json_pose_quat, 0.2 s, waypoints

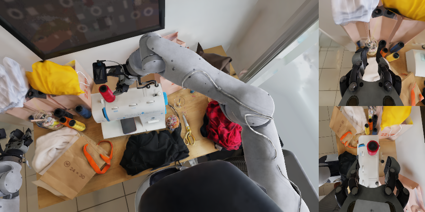R 542 110 419, 12 66 -74, 99 -12 5, 76. L 511 568 272, 87 -1 -49, -1 -100 1, 21. Camera 213 23 1015, 30 -10 -95, -29 -96 0
{"right": {"position": [0.542, 0.110, 0.419], "rotation": [0.220, -0.693, -0.624, -0.286], "gripper": 0.076}, "left": {"position": [0.511, 0.568, 0.272], "rotation": [0.005, 0.863, -0.001, 0.506], "gripper": 0.021}}

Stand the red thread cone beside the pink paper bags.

{"right": {"position": [0.545, 0.116, 0.416], "rotation": [0.240, -0.707, -0.599, -0.291], "gripper": 0.075}, "left": {"position": [0.511, 0.569, 0.272], "rotation": [0.005, 0.863, 0.000, 0.505], "gripper": 0.022}}
